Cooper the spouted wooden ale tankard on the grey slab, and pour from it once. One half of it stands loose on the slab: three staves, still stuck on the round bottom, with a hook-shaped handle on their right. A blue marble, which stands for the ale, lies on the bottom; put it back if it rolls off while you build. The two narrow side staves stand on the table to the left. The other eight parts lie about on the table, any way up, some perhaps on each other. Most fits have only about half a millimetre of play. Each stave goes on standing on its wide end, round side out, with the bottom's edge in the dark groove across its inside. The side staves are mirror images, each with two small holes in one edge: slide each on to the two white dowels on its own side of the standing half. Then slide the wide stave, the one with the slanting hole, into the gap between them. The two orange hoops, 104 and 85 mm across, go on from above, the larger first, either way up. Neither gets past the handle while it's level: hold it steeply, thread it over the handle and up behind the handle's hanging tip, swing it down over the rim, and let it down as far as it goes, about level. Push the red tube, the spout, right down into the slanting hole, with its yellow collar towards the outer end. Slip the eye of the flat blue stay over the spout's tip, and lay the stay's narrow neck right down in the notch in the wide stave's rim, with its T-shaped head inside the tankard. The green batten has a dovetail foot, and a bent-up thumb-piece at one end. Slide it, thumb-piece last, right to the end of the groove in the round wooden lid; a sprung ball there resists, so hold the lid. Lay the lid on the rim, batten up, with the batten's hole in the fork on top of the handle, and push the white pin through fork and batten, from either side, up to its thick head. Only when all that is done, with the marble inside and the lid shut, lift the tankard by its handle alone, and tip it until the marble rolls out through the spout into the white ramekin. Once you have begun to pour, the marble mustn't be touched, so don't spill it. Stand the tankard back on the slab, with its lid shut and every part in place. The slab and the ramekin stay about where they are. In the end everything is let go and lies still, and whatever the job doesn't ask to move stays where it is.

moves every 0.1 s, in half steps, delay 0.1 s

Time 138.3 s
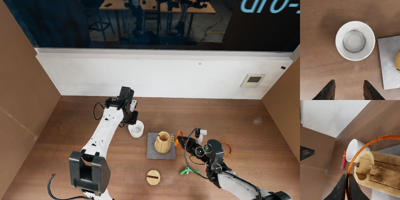C548 R540681342433523571544589513003 L476674362505593536598501482030

hold
R492508505
R485514509502498500498
R483528509
R485534507
R484532505
R482530505
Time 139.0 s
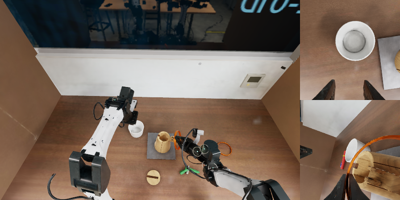C548 R537684344432521571544588515003 L476674362505593536598501482030

R481526508
R479522508
R481518510
R483512511
R483504513
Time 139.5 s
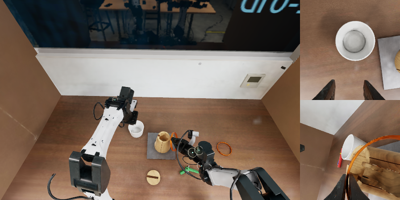C548 R532689344432523570545588514003 L476674362505593536598501482030

R481498514
R479488516502502500498
R478484520500502498498
R476480524502502496498
R476476524504502496498
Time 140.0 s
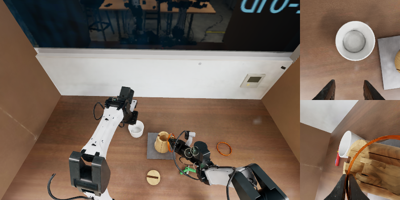C548 R529692344433526569547588512003 L476674362505593536598501482030

R478474522503502494498
R480472522503502490498
R480468520505502488498
R479466516505500486498
R477464514505498486498
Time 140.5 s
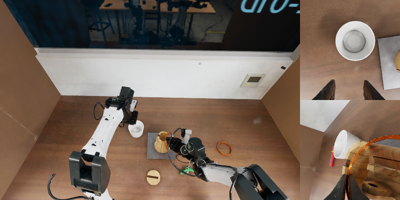C548 R526692346436534569553584507003 L476674362505593536598501482030

R475462514507498485498
R473462514507498485498
R473462512507496485498
R475460512507496485498
R475460512507496485498
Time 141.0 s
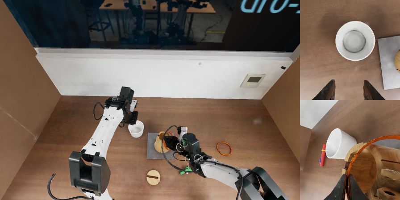C548 R523692348442545568564577504003 L476674362505593536598501482030

R475460512505496486498
R475460512505496488498
R475460512507496487498
R475460514507496487498
R481462516507498491498
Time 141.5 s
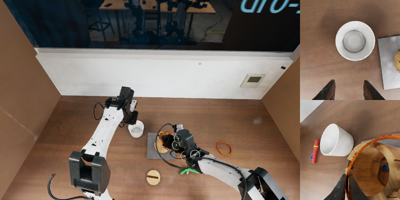C548 R519691348446554565572569503003 L476674362505593536598501482030

R487466517508500495498
R493472515508500497498
R493474513506500499498
R493474513506498499498
R491474513506498501498
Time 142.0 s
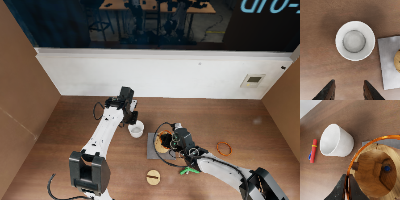C548 R518690348448555565574567503003 L476674362505593536598501482030

R493478511506498501498
R497488506
R498494504
R498496502
hold
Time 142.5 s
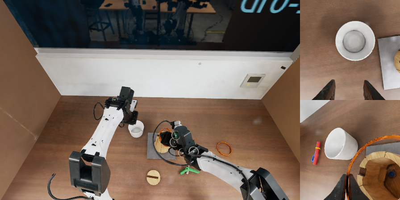C548 R517687350447553567574567506003 L476674362505593536598501482030

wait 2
R496504500498500494498
R492508501495498488498
R486510501497498486498
R486512503497498484498
R488514503497498482498
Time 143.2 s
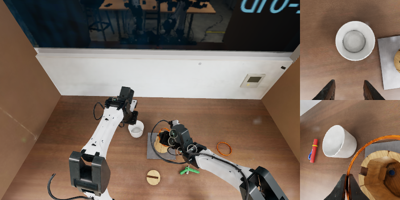C548 R516687349449557564577563505003 L476674362505593536598501482030

R490512505496498480498
R490512505498498482498
R488512505498498482498
R490514505498500480498
R492514505498500480498
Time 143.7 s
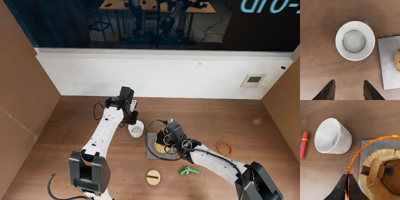C548 R513689350455566560584554505003 L476674362505593536598501482030

R494514504498502480498
R494514504498502480498
R494514504498502480498
R495514506498502480498
R497516506498502480498
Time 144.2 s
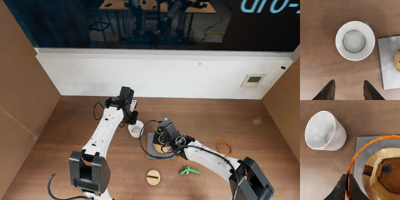C548 R511692350463573558590543504003 L476674362505593536598501482030

R497516506498502480498
R498518504498504480498
R499520506498504480498
R499520506498504480498
R501522506498502480498
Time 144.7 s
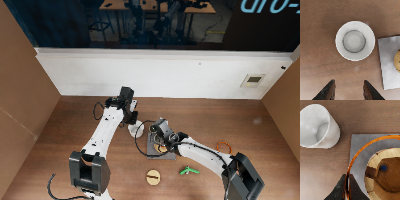C548 R509694350472578555595531503003 L476674362505593536598501482030

R500520504498502480498
R500520504498502480498
R500522504498502480498
R500522504498502478498
R502524504498504478498
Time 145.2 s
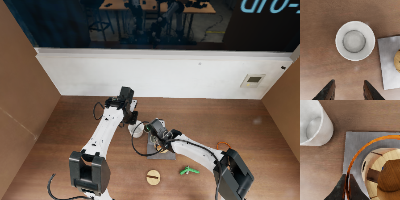C548 R508698351482583553598520503003 L476674362505593536598501482030

R502522504500502480498
R504522504500502480498
R504524504498502478498
R504526504498504480498
R504528504501504484498
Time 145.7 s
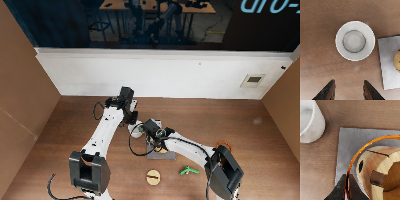C548 R507701351492586551600508503003 L476674362505593536598501482030

R506532501501504488498
R508534501501502492498
R508536501
R510536499
R513544493498502494498
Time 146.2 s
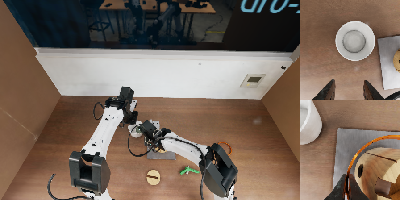C548 R507704352495585552600504503003 L476674362505593536598501482030

R517546489495502492498
R515548489493502493498
R515550489494502495498
R517550489496502494498
R517548489496502494498
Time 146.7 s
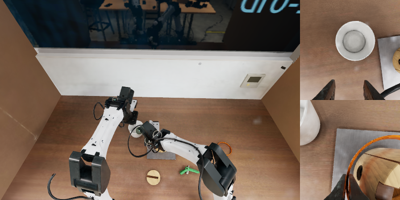C548 R507707353496585553600504502003 L476674362505593536598501482030

R517542489494502495498
R515536489494502495498
R515534489494502495498
R515532489496502494498
R515530489496502494498
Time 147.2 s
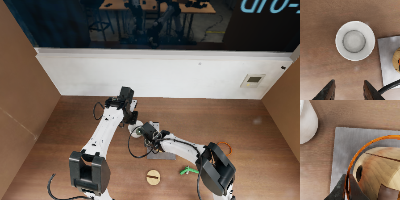C548 R507709352496585553600503502003 L476674362505593536598501482030

R515526489496502496498
R511520491
R509514493
R506508498
R506508498
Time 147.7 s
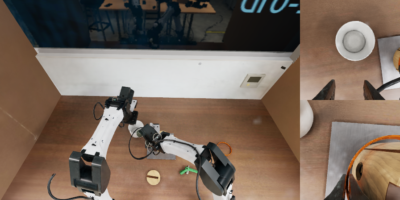C548 R508711351497586552600502503003 L476674362505593536598501482030

R506508496
R504508496
R504508496
R504506496
R504506496
R502506496
R502506498
R502504498
R502504498
R502504498
R502504498
R502504498
R502504498
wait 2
R500502498498500500514
R498502498498500500508
R496502500
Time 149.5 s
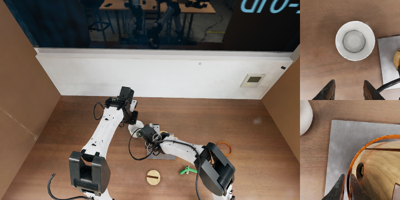C548 R508712350498586551600501503009 L476674362505593536598501482030

R491490509
R481468510
R475452510
R465436513506498503500
R456420522511498507500
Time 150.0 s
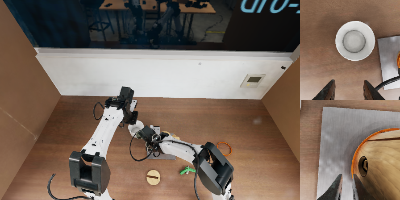C548 R510714348502589546600497501011 L476674362505593536598501482030

R448404528515496511500
R448410530519496512500
R454424528519494512500
R464436523517494511500
R466438525517494511500
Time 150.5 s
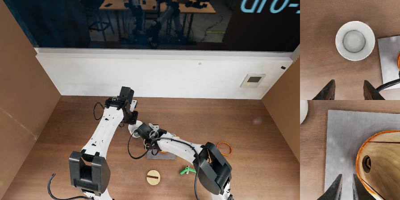C548 R508710348503589545600497500011 L476674362505593536598501482030

R466438525517494509500
R466440523517494509500
R472446520515496509500
R485460515510496505500
R493468513508498503500
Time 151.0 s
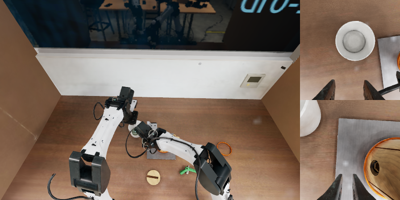C548 R505707349500588547600500501011 L476674362505593536598501482030

R495472510508498503500
R497478506506498501500
R498482504
R498486502
R500492500
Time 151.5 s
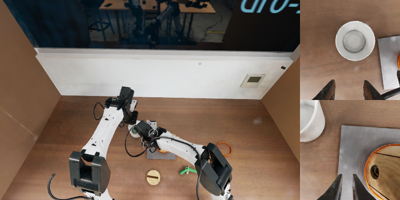C548 R504704351499586550600500502010 L476674362505593536598501482030

hold
hold
hold
R500504498
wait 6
L470500499
L440500499
L417500497
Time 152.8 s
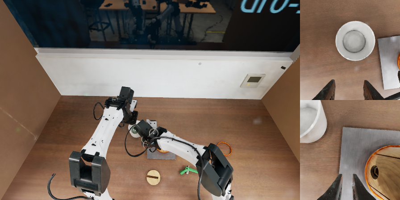C548 R504703351498586551600501502010 L475674362505593536598501483030

L407496498
R504472504501502506500 L443490495502508500500
R507444507503502514500 L477488494504510500500
R507416511508502519500 L497488492504510500500
R517402515508504523500 L501488492502508500500
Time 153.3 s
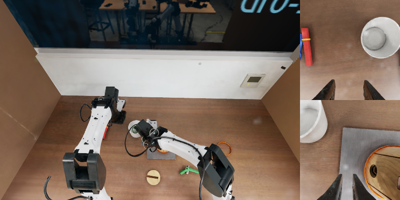C548 R504699351496585552600503502010 L461676363504594534599501485030

R536406519506508522500 L499486492502506500500
R544420520504508520500 L499486494
R556438519501512516500 L499486494
R568454516499516514500 L500486496
R575466514497518512500 L500490496
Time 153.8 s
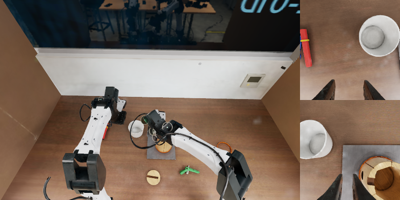C548 R511682355490581558599515497010 L461675362505594535598501482030

R585488507495520508540 L500496498
R590510500491522507540
R594522498488524505540
R594530498488526505540
R594532496488528505531
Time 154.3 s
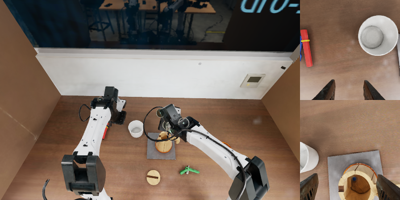C548 R528676358494580560597520483071 L462674362505593535598501481030

R592534494488528503511
R592538492488528503500
R592542490488528503500
R591544488488528503500
R589544489490528501500
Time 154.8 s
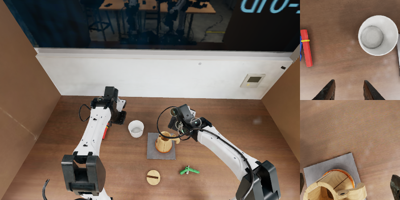C548 R546680358505582557592519465092 L462674362505593535598501481030

R587544487490530501500
R589546487492530501500
R563536489494522501500
R565536487494522499500
R573538484494524499500
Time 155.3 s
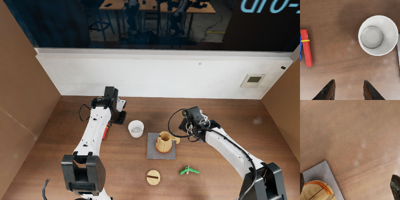C548 R561686357514585552585517450092 L462674362505593535598501481030

R591546480492530497500
R594550478492532495500
R590550476492532495500
R590550474492532495500
R592550472492532495500
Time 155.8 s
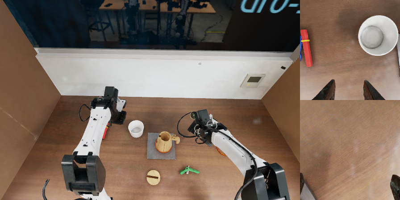C548 R576693355524586545575513436092 L462674362505593535598501481030

R592552470490532495500
R590556466490530495500
R588558467489530493500
R589564462487530493500
R583564465485528493500
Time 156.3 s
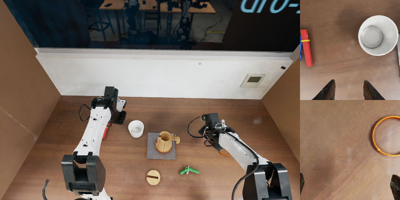C548 R593699352534586538563510423092 L462674362505593535598501481030

R563558467486522495500
R551556468486518495500
R548552470486516495500
R548554470486516495500
R542552470486514497500
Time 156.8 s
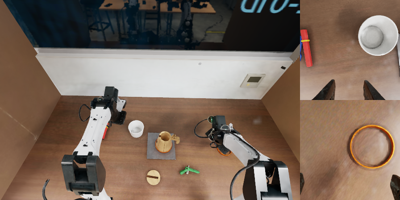C548 R603704349541585532553506416092 L462674362505593535598501481030

R536548471488512497500
R530544473488512497500
R528544472486510497500
R528544472486510499500
R528542474488510499500
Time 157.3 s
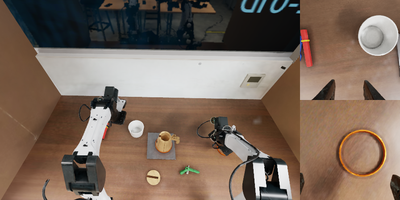C548 R608707348544585529549504413092 L462674362505593535598501481030

R526542474488510499500
R520542474488508499500
R516538475488506499500
R512536475488506499500
R512536477490504499500
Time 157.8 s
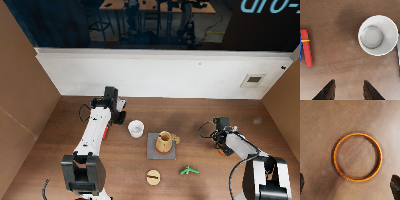C548 R610708348545585527547503412092 L462674362505593535598501481030

R512536477490504499500
R510536475488504501500
R508528481490504501500
R505514490494502501500
R501506494
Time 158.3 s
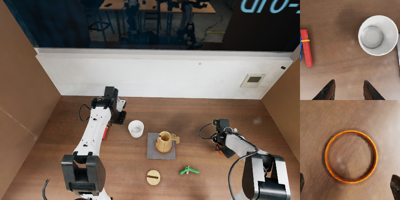C548 R612711345545586523546500411092 L462674362505593535598501481030

R500504496
R500502496
R500502496
hold
hold
hold
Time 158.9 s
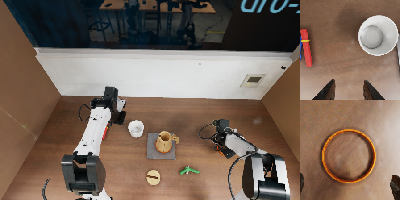C548 R612712345545586522545499411092 L462674362505593535598501481030

R510516503
R521532506
R516530505502500500500
R508520503
R503508508
R505508512
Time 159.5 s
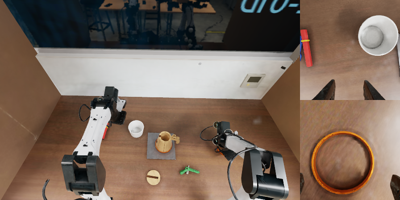C548 R615717344546586521543499410092 L462674362505593535598501481030

R505512510
R505514510
R503514510
R503514510
R503514510
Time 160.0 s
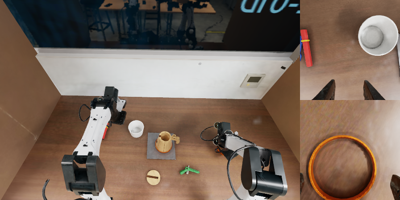C548 R616719345547586521543499410092 L462674362505593535598501481030

R503514512
R503514512
R503514512
R501514512
R501514510
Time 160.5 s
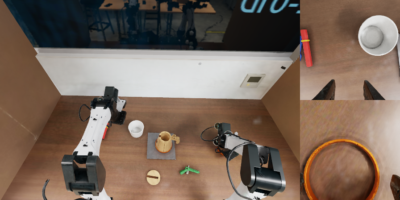C548 R618722346547586521543499410092 L462674362505593535598501481030

R501518508
R498518504
R497510506
R495502508
R495502508
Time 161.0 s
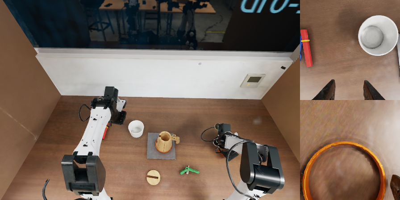C548 R619724346547586521543498410092 L462674362505593535598501481030

R495502508
R495502506
R494502504
R496500502
hold
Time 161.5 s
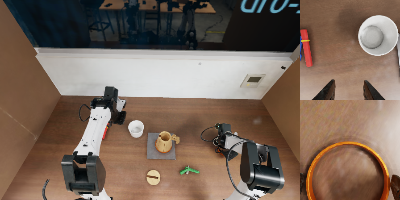C548 R618724347546586522545500410092 L462674362505593535598501481030

hold
R498500500500500500482
R498500500500500500482
R500500500500500500490
R500500500500500500491
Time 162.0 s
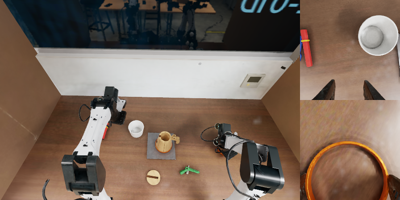C548 R618724347546586523545500411084 L462674362505593535598501481030

R500500500500500500491
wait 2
R494476499500500504490
R488452499501498508490
R470444504506498520490
R459440519516498529490
R449440534525498538490
R441438537528498546490
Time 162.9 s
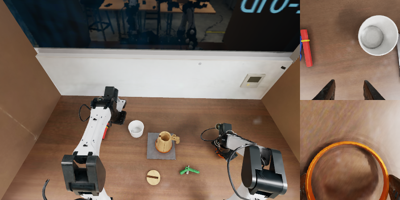C548 R613722343535592518547500412084 L462674362505593535598501481030

R435440536528500550490
R431440534528500552490
R429440534527500554490
R428440530525498554490
R426440528525498554490
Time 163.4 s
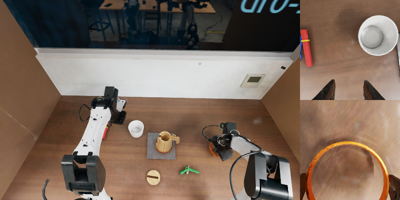C548 R601718344505596527544522413084 L462674362505593535598501481030

R426438528525498554490
R424438524525498556490
R423442516521498556490
R423444512521498556490
R423448510519496559490
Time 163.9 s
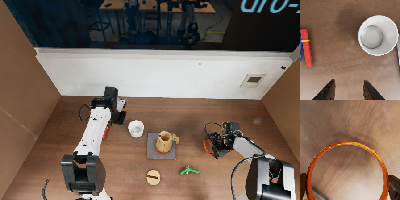C548 R588712346474590535535543416084 L462674362505593535598501481030

R420448509519496559490
R420446507519496559490
R420446503517496559490
R420442501515494559490
R418440501515494561490
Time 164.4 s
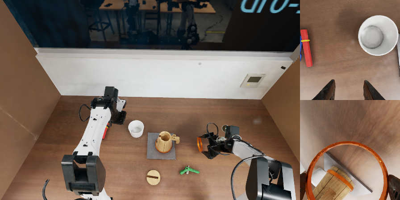C548 R576708347446572543518560422084 L462674362505593535598501481030

R418440499513494561490
R415444493509492561490
R417450489505490560490
R439460485498492546490
R444476481489492541490
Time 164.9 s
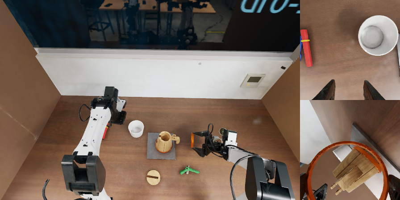C548 R563701349426545550499574432084 L462674362505593535598501481030

R449486486491492535490
R451492488491492531490
R459502487488494523490
R469506489487496517490
R475508492489496511490
